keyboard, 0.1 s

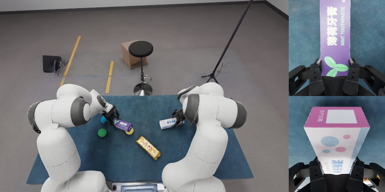R 190 1034 548, -60 79 -13, 21 0 -98, 51. L -242 1028 544, 47 84 -27, -50 0 -87, 46. Camera 1069, -2 79 62, 100 3 0

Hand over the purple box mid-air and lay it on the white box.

R> f3 x39 L> x40
